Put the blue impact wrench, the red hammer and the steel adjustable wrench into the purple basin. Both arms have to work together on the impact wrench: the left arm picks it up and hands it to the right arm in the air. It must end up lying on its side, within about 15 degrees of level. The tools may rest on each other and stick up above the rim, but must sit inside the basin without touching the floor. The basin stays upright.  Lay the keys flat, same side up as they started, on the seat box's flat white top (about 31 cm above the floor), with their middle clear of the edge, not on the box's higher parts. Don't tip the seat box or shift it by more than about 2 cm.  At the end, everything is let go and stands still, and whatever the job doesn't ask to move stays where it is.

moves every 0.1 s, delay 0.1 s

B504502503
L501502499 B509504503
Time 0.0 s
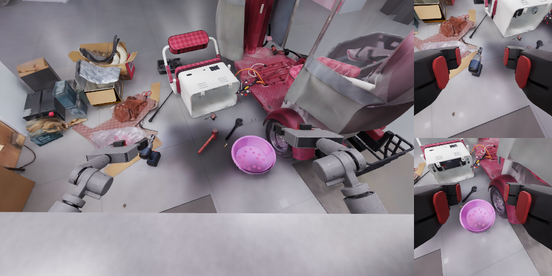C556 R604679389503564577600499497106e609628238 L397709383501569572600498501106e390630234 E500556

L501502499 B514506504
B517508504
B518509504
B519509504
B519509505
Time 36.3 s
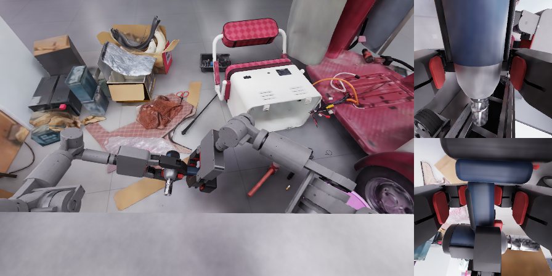C555 R474706337456590499502500400009e569601287 L469689335593537499537407500035e380617276 E500556

R498499500 L499503499500500501540
L499500500500500501540
L499501500500500500526
L499502500500500500532
R500500500500500500497 L500500500500500500507
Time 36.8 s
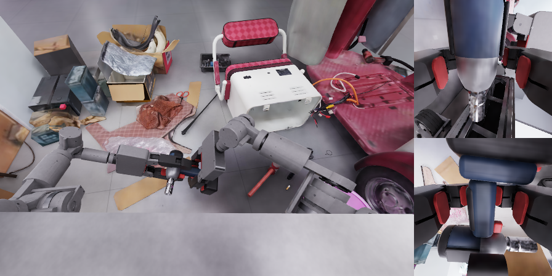C555 R476707337458591499501499400003e569601287 L469689336593538500538407499104e380617276 E500556

R500500500 L500500500
hold
hold
hold
L491497500
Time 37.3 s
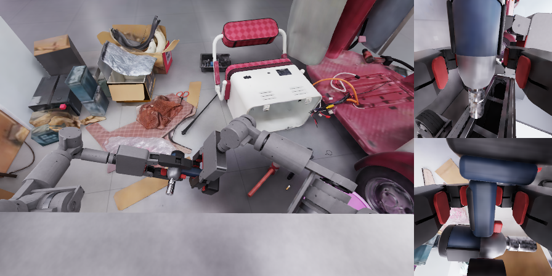C555 R477708337457590499501499400003e570602287 L468689336593538500538408498106e379617276 E500556

L483493500
L467487500
Re503494507 L455482500
R509500500e513497508 L446475500
R518500501 L442470500
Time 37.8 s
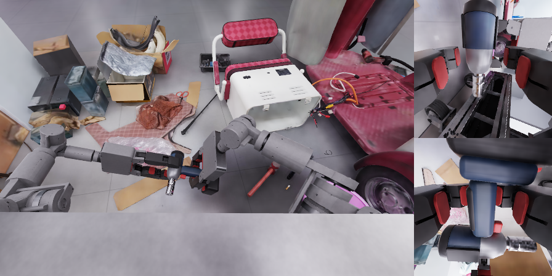C555 R477708337457590499501500400003e572601288 L453683335592538500538408499106e372615275 E500556

R534501502 L453469499499500508500e481498491
R526502501 L475478499500500511500
R530502501 L478475495500500517500
R548501500500499498497e541505502 L481465493499500525500
R564501501500498497497e549505500 L488457492500500530500
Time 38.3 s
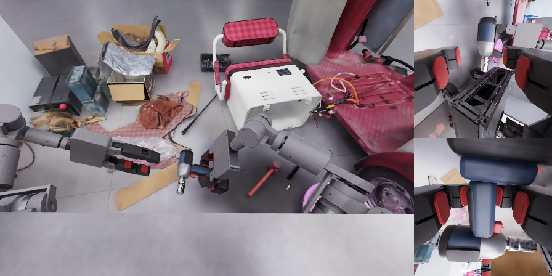C555 R491707338457590499502500400003e585605288 L434667334583556500556417500106e366614273 E500556

R569503499499497497497 L497455491500500527500
R568503498499496496497 L501451492501500522500
R566502496500495496497 L503462493500500514500
R567502495500494495497 L503473496501500507500e494479521
R567503493500494495497 L501488498500500503500e485487507
